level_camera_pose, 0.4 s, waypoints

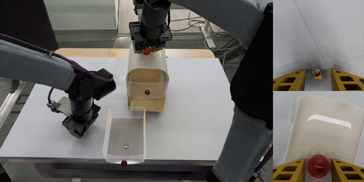R 31 329 480, -7 91 41, 98 -1 20, 27. L -172 542 340, -17 98 8, 44 0 90, 28. Camera 559, 0 73 68, 100 0 0
R508582370493591541598499520027 L457636335483598508544500590028

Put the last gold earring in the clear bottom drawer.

R507583370493591540598499519000 L458632335483598508546500589000
